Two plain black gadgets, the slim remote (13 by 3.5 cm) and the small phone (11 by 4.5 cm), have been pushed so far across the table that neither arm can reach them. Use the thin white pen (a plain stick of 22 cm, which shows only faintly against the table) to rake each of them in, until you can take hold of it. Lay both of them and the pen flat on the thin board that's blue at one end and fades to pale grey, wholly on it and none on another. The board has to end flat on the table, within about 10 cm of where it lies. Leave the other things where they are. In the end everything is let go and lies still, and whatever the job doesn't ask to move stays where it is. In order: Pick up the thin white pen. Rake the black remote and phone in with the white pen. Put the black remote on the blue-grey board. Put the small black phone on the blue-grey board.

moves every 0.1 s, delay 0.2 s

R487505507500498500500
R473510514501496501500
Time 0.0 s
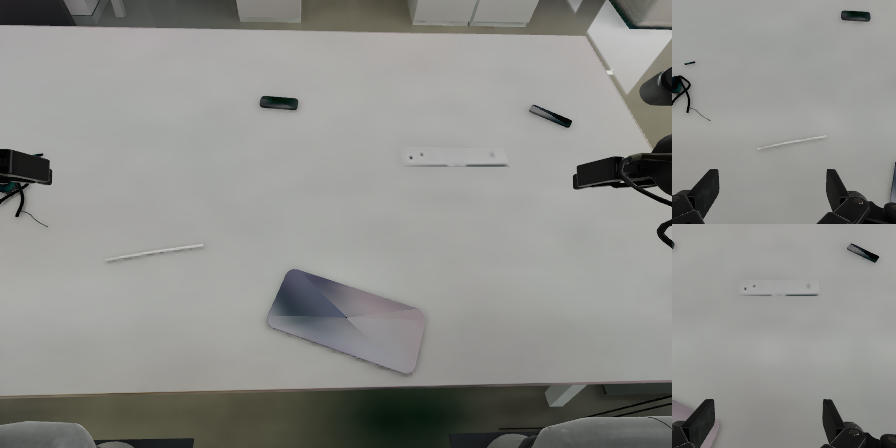C558 R598609341498587549600501502089e589563189 L396610338500587549600500501089e418563187

R454517524501494502492
R447519528501493502492
R443520530501492502489
R444520531502492502495
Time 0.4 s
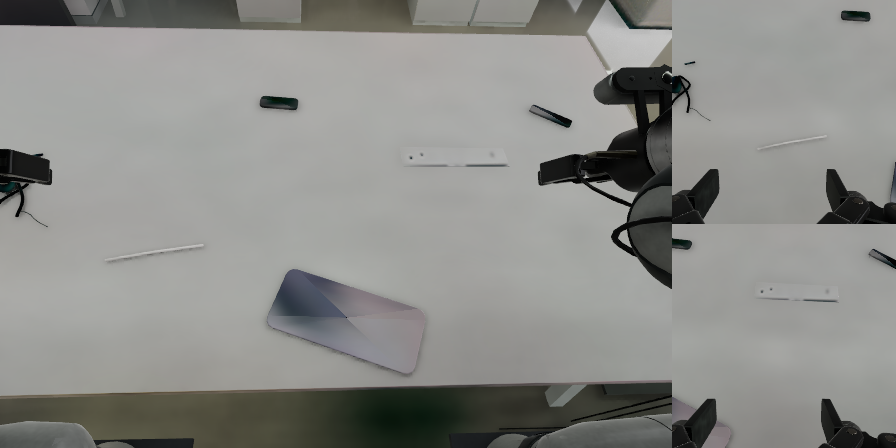C558 R585614347493587550600502509084e592558195 L396610338500587549600500501089e418563187

R445519530502492502491
R444519530502492502495
R444519530501492502492
R444519530501492503500
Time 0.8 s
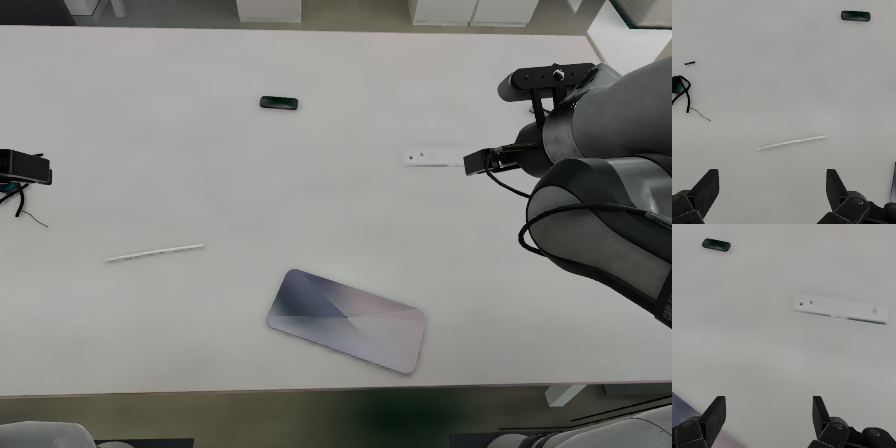C558 R562623360485585550597504522073e595545213 L396610338500587549600500501089e418563187

R444519530501492503490
R445519530502492502495
R445520531502492502491
R444519531501492502495
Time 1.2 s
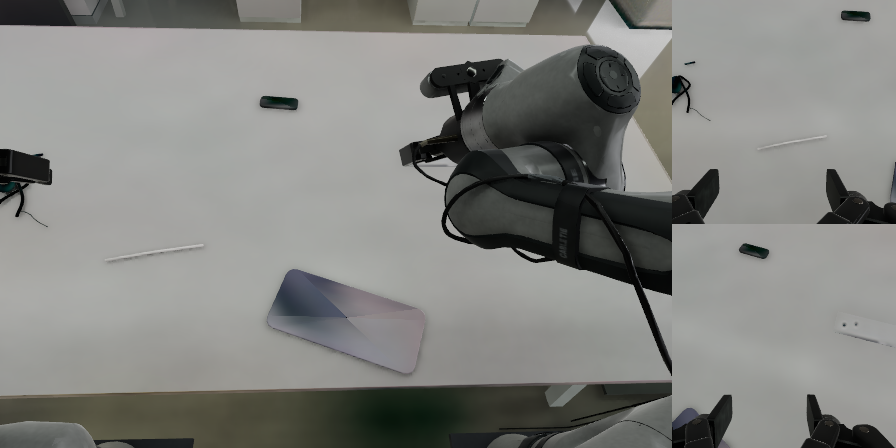C558 R538631372477584549594506534064e591537238 L396610338500587549600500501089e418563187

R444519530501492502491
R445518530501492502495
R446521525502490503491
R446522522502488503495
